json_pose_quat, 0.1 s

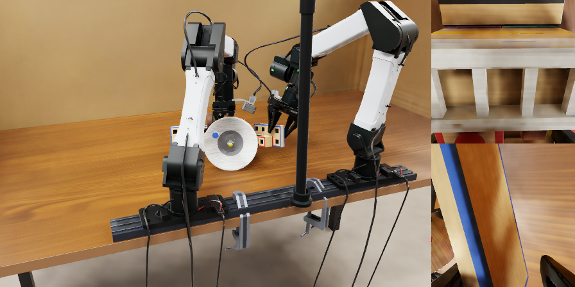R 216 -97 91, -3 38 -92, -13 -92 -38, 49. L 309 38 80, -28 7 -96, -89 36 29, 63. Camera -722 420 517, 87 -30 -40, -33 -95 -1
{"right": {"position": [0.216, -0.097, 0.091], "rotation": [0.194, -0.979, 0.059, 0.028], "gripper": 0.049}, "left": {"position": [0.309, 0.038, 0.080], "rotation": [0.099, 0.555, -0.819, -0.111], "gripper": 0.063}}

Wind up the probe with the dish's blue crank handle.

{"right": {"position": [0.228, -0.109, 0.094], "rotation": [0.229, -0.970, -0.075, 0.036], "gripper": 0.050}, "left": {"position": [0.312, 0.046, 0.067], "rotation": [0.085, 0.543, -0.826, -0.126], "gripper": 0.023}}
